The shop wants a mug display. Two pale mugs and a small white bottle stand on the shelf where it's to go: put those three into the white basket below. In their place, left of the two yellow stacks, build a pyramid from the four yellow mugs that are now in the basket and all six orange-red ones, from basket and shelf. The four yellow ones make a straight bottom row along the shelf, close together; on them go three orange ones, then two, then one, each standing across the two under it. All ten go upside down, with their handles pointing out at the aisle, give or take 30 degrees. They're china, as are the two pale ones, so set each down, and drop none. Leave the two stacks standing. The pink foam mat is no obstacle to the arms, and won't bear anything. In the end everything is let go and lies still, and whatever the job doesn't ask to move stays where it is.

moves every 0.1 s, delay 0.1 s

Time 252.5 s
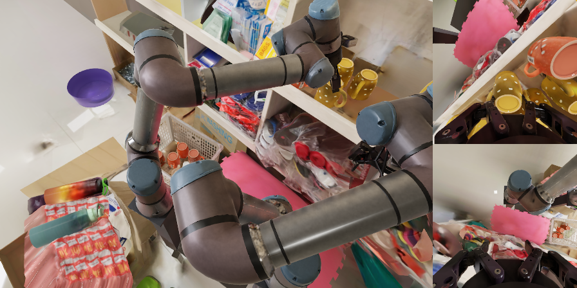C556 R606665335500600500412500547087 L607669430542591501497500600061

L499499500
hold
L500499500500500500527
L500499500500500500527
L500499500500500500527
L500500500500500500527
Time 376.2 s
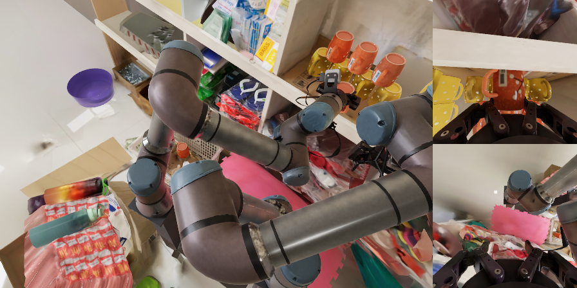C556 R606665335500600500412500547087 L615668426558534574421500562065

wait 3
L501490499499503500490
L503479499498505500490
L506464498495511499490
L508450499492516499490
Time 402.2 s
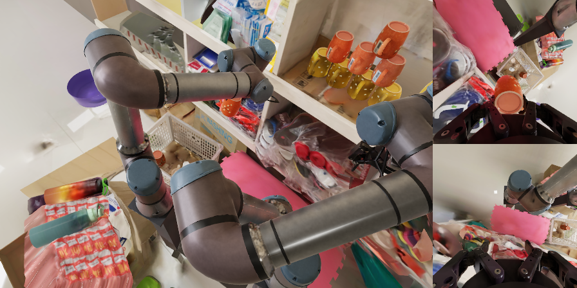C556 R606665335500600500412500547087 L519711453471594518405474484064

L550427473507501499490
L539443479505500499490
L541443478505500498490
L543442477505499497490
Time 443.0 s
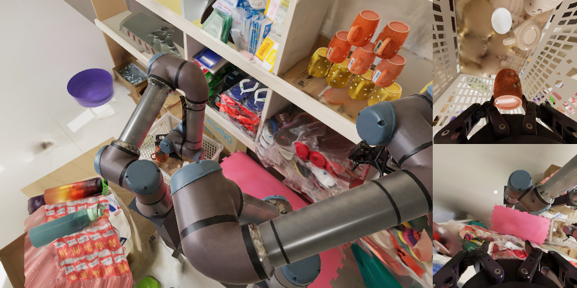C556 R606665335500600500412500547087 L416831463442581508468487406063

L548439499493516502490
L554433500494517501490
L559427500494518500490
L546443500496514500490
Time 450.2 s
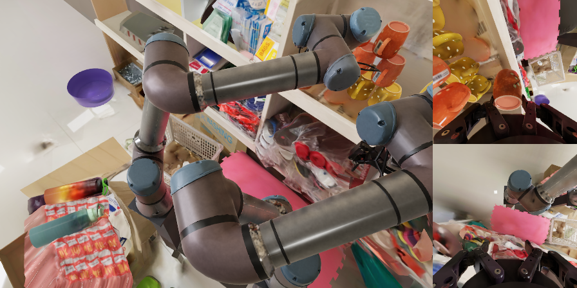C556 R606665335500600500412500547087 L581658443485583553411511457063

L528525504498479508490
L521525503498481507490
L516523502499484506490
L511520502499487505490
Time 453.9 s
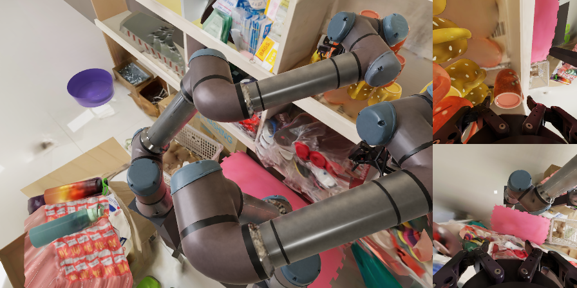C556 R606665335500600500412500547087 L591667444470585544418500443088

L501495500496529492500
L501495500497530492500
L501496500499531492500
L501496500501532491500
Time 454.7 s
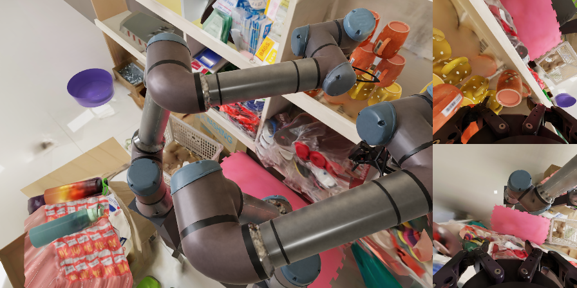C556 R606665335500600500412500547087 L592665444502588547401510487088

L500499499510531490500
L499499499511530489500
L499500499512530489500
L498500500514529489500
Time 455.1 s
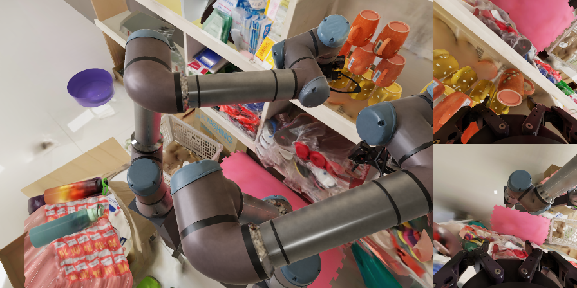C556 R606665335500600500412500547087 L592664443525583550403519517088

L498500500515528488500
L497500500516528488500
L497500499517527487500
L496500499518526487500
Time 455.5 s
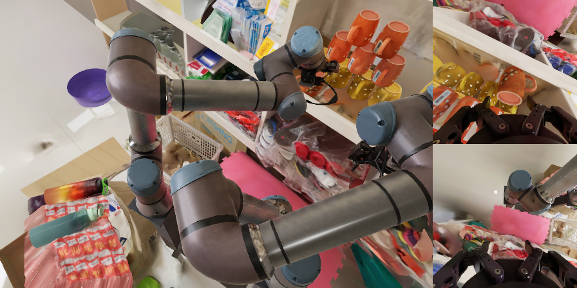C556 R606665335500600500412500547087 L593664443545573551413524542088

L496501499519525486500
L496501499520524486500
L497501499520524486500
L497502499521523485500
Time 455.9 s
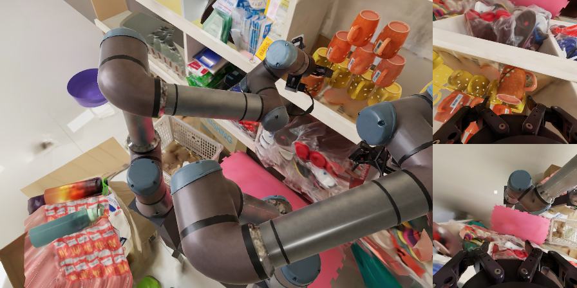C556 R606665335500600500412500547087 L592665443563559549427525563088

L498503499521523485500
L499506499521522485500
L500508499521522484500
L501510498521522484500
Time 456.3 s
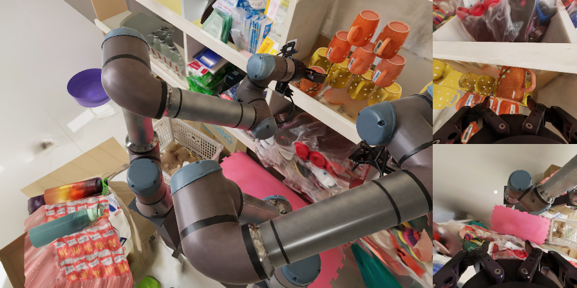C556 R606665335500600500412500547087 L592665443579542544444521580088

L501512498519520486500
L500512499516517488500
L500513499514514490500
L500512499511512492500
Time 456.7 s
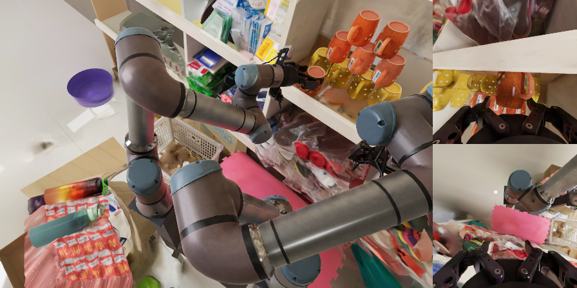C556 R606665335500600500412500547087 L593667443590526535461513591088

L500511499509509494500
L499510500507507495500
L499509500505506496500
L499509500504505497500
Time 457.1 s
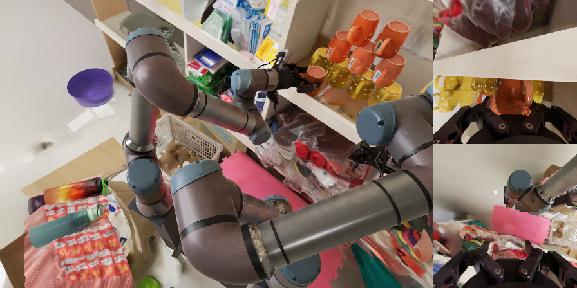C556 R606665335500600500412500547087 L593669442594518529469507595088

L499509500504504497500
L499508500503504498500
L499507500503503498500
L499507500503503498500
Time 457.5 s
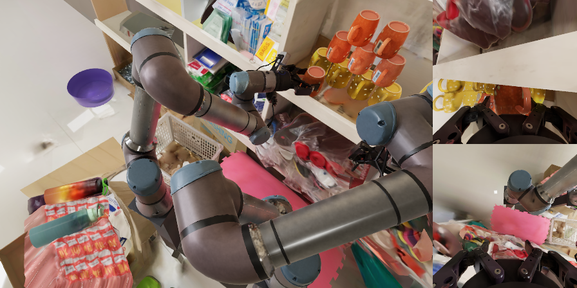C556 R606665335500600500412500547087 L593671442595515526473505596088

L499506500503503498500
L499505501502503498500
L499505501502502498500
L499505501502502499500
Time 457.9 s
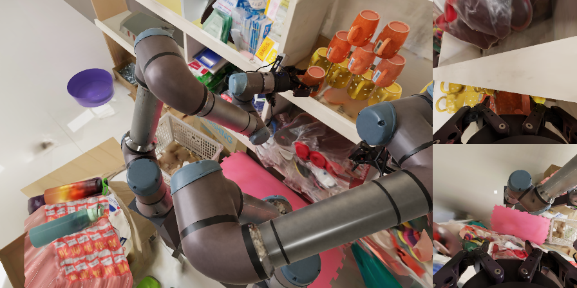C556 R606665335500600500412500547087 L593673442596512524475503597088

L500505500502502499500
L500504500502502499500
L500504500502502499500
L499504500502502498500
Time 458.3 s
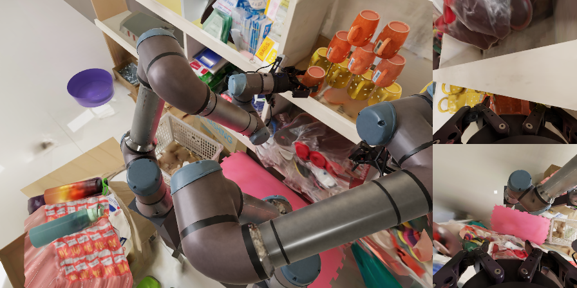C556 R606665335500600500412500547087 L594674442597511522477502597088

L499504500502502498500
L499505500502502498500
L499504500
L499503501
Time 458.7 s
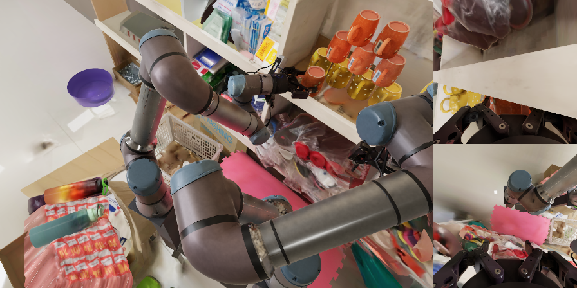C556 R606665335500600500412500547087 L594675442597509521479501598088

L499502501
hold
hold
hold
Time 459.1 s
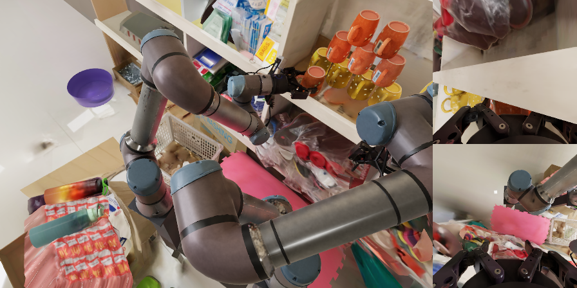C556 R606665335500600500412500547087 L593675442598509520480500598088

hold
L500500500500500500460
L500500500500500500460
L500500499500501500460
hold
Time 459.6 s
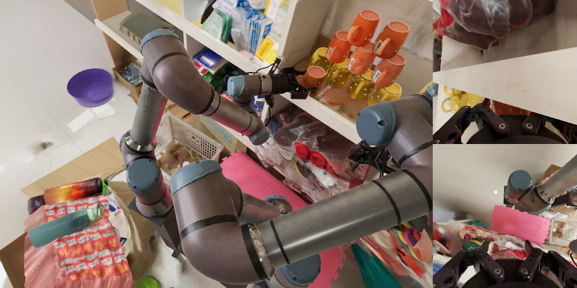C556 R606665335500600500412500547087 L593675443598509520480500598082

L500500500500500500460
L500500500500500500460
L500500500500500500460
L500500500500500500460
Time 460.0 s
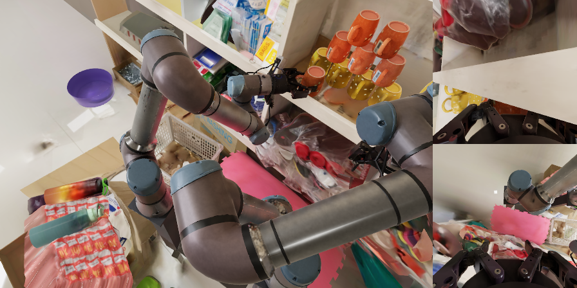C556 R606665335500600500412500547087 L593675442598509520480500598072

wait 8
L501490499
L502480497501499499490
L505466494502498497490
L507453490503497495490
L511440485504495493490
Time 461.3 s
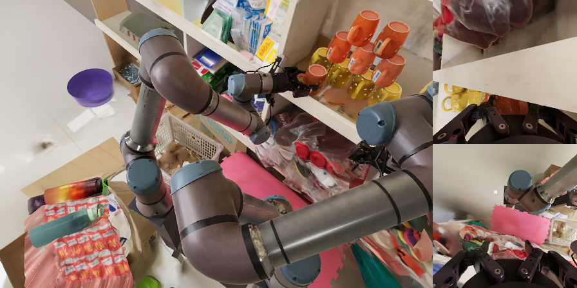C556 R606665335500600500412500547087 L594673442598509520480500598072

L514431480504495491490
L520421478503495491490
L525414476502496491490
L521432481501497493490
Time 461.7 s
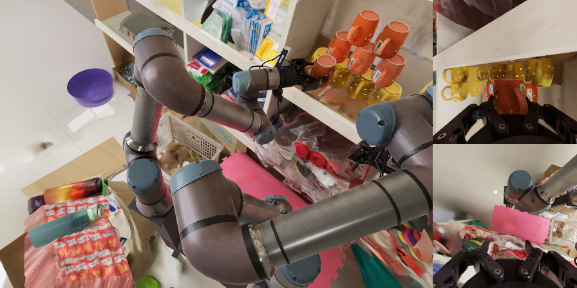C556 R606665335500600500412500547087 L598657438597502525475498597072

L524430483499498494490
L527428486498498494490
L530422490497497494490
L533417493497496494490
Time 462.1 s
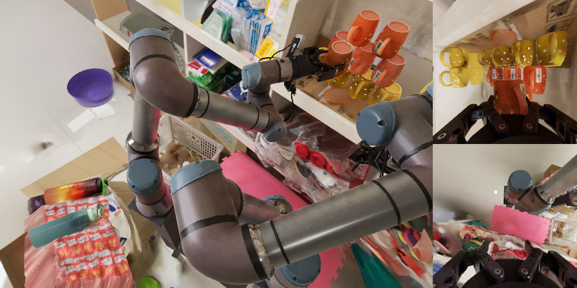C556 R606665335500600500412500547087 L604640434596497527473500596072

L534416499497494493490
L534417504497492493490
L525436505497493495490
L517457504498495497490
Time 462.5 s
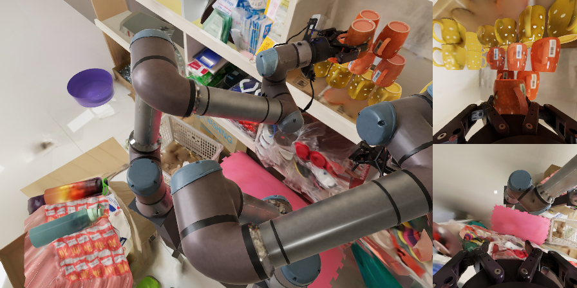C556 R606665335500600500412500547087 L612621434595492531469503595072

L510476502499497498490
L505488501
L502494500
L501497500
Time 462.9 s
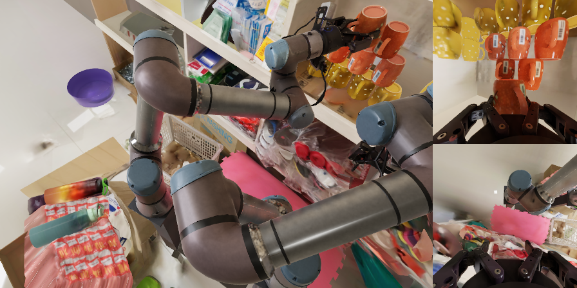C556 R606665335500600500412500547087 L616613434593491534466505594072

hold
hold
hold
hold
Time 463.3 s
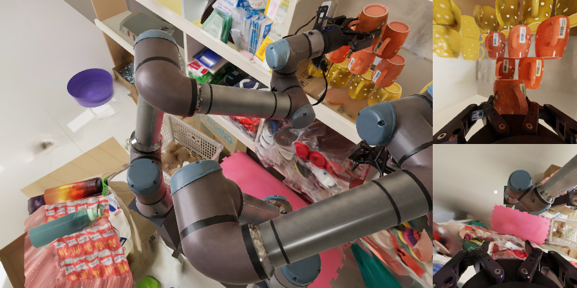C556 R606665335500600500412500547087 L616612434593490535466505594072

hold
L504492502500499498490
L509483505501498496490
L515476510501495496490
L519472514502493496490
L520476516501492499490
L520481516500491501490
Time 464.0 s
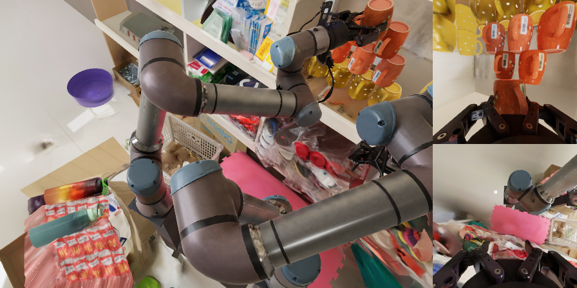C556 R606665335500600500412500547087 L619607436592487538463506593072

L518485516500492502490
L517490515499492504490
L516493514499492504490
L515495513498492505490
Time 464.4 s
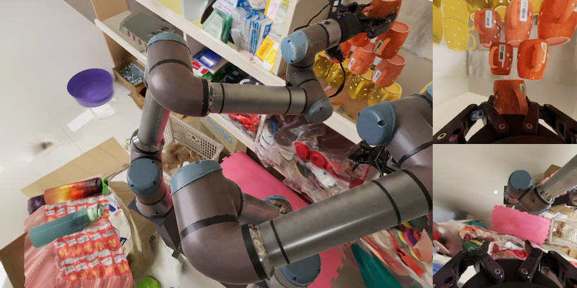C556 R606665335500600500412500547087 L623603440589488544456505590072

L514497512498493505490
L510498509498495504490
L509499509498495505490
L509500508499495505490
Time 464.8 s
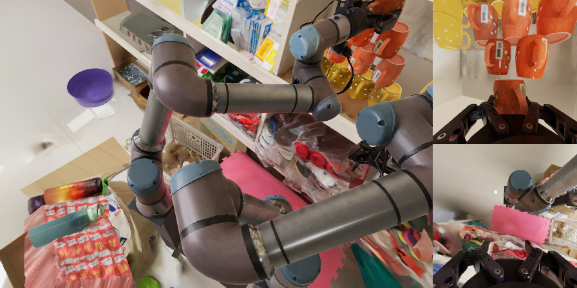C556 R606665335500600500412500547087 L626602443587492549451505587072

L509501508499495505490
L508502508499496505490
L508502507499496505490
L507502507498496505490
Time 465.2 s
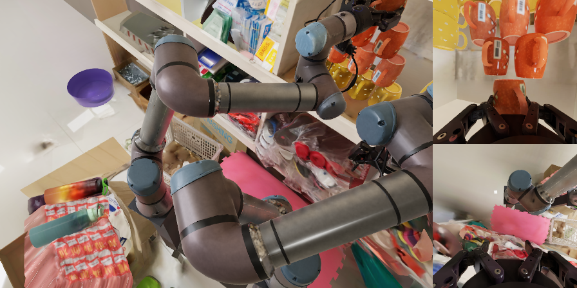C556 R606665335500600500412500547087 L628602445585496552448504585072

L507501506498497504490
L505501505499497504490
L505501504499498503490
L504502504499498503490
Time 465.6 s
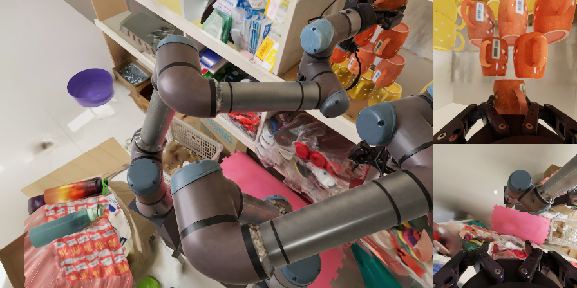C556 R606665335500600500412500547087 L630603447584500555445503583072

L504502503499498503490
L504502503499498503490
L503502503499498503490
L503502503499498503490
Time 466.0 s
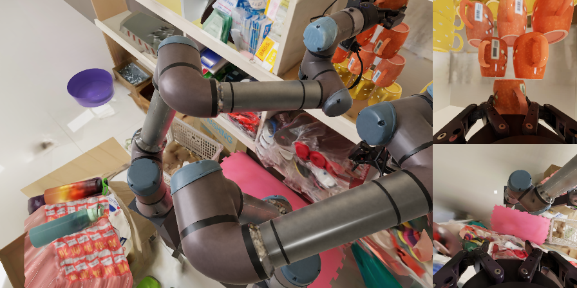C556 R606665335500600500412500547087 L631603448583502556444502583072

L503502503499498503490
L503502503499498503490
L503502503499499503490
L503502503499499503490
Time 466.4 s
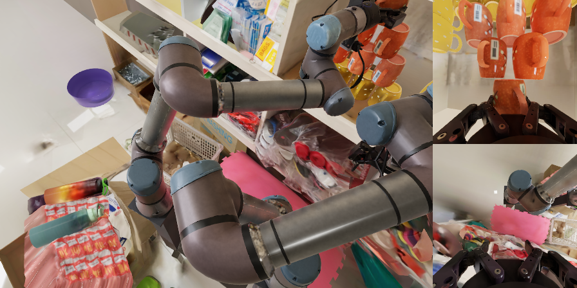C556 R606665335500600500412500547087 L631604448582504557442502582072

L503502503500499503490
L503502503500498503490
L503502503500498503490
L503502503499498503490
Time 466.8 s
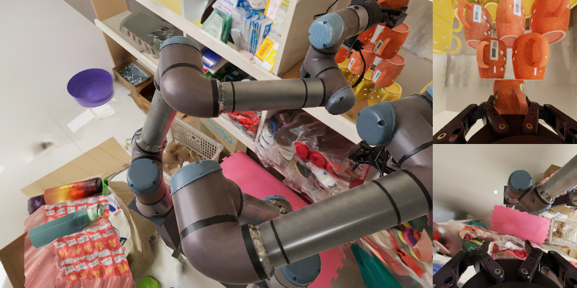C556 R606665335500600500412500547087 L632604449581507558441501581072

L502501502
L501501501
hold
hold
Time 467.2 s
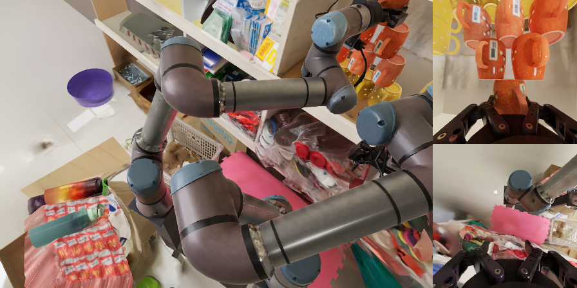C556 R606665335500600500412500547087 L633605449580509559440500580072

hold
hold
L500501500
L501502500
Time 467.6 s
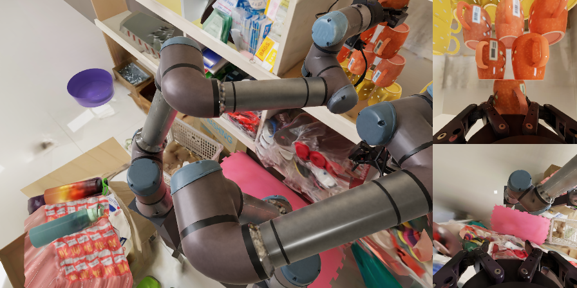C556 R606665335500600500412500547087 L633605449580509559440500580072

L501502500
L501502500
L501503500
L501503500
L501504500
L500504500
L500500500
hold
L500499500
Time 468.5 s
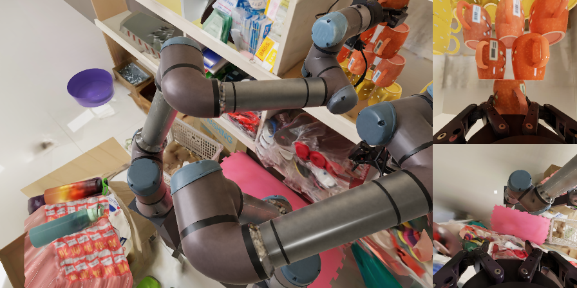C556 R606665335500600500412500547087 L633605449580509560440501580072

L500498500
L500497500
L500496500
L499495501
L499496501
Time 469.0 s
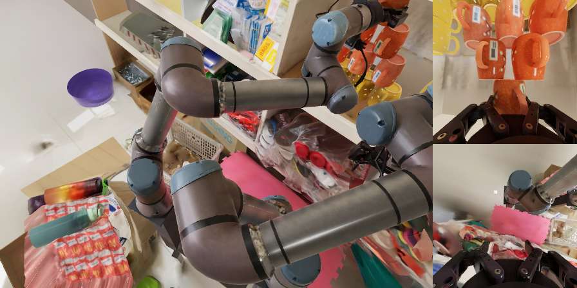C556 R606665335500600500412500547087 L633605449580509559440500580072

L499496501
L499496501
L499497501
L499497501
L499497500
L499498500
hold
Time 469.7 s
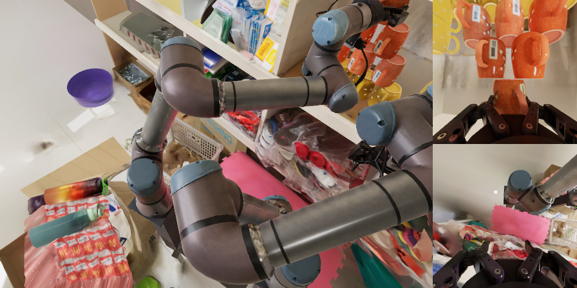C556 R606665335500600500412500547087 L633604450580510559440500580072

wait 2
L499499500500500499516
L499499500500500499516
L499499500500500499516
L500500500500500500516
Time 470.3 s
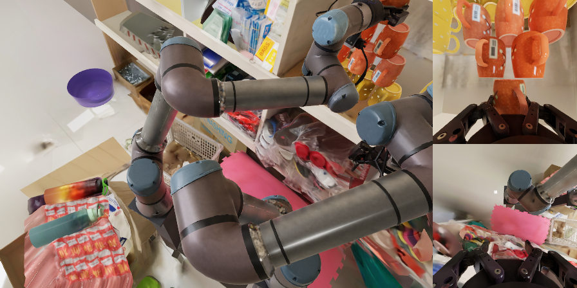C556 R606665335500600500412500547087 L633603450580509559440500580072

L500501500500500500515
hold
L501502500
hold
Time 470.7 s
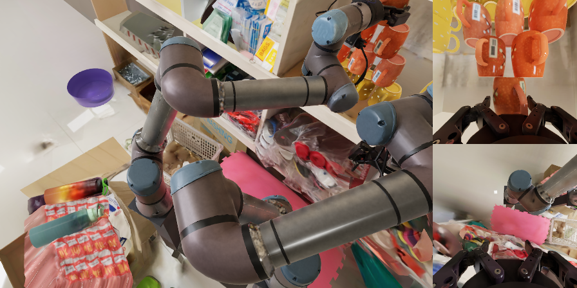C556 R606665335500600500412500547087 L633603450580509559440501580088

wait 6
L497499498498500497500
L494497497497501494500
L492496495495501492500
L491495494495501491500
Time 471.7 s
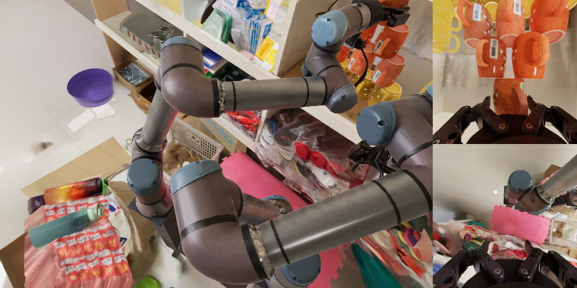C556 R606665335500600500412500547087 L633604449580508559440503580088

L490493495493502488500
L491493496492502486500
L491493496491503484500
L492494498493502487500
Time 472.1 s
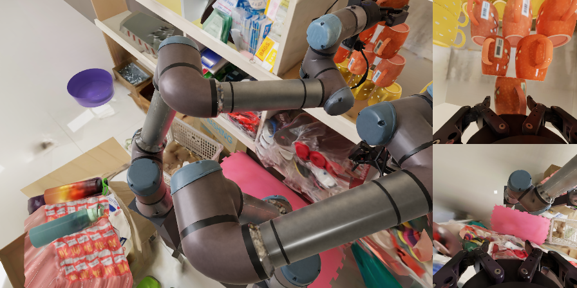C556 R606665335500600500412500547087 L631603448581505558442510581088

L492494498494502488500
L493494498494502489500
L493494499494502489500
L493494499494502489500
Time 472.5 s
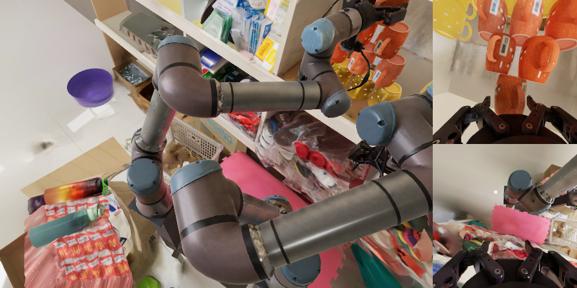C556 R606665335500600500412500547087 L629602448583499556445523581088

L493494499494502490500
L494496499496502492500
L492494498494502489500
L489492497492503485500
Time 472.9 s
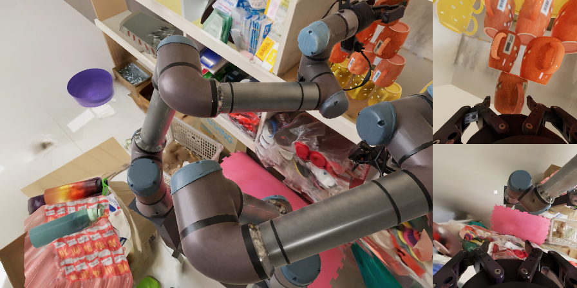C556 R606665335500600500412500547087 L628601447583494555449531580088

L490492497493502487500
L492494498494502490500
L494496499496501494500
L496497499498500497500
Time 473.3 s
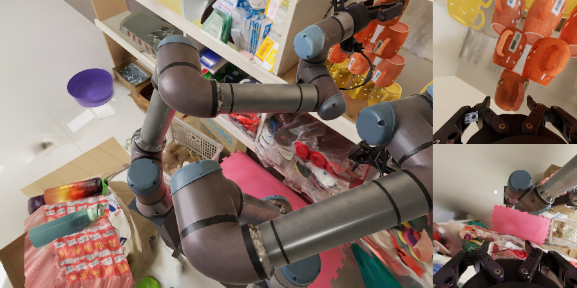C556 R606665335500600500412500547087 L626600447583489554454540579088

L497497500
L497497500
L498497500
L499498499
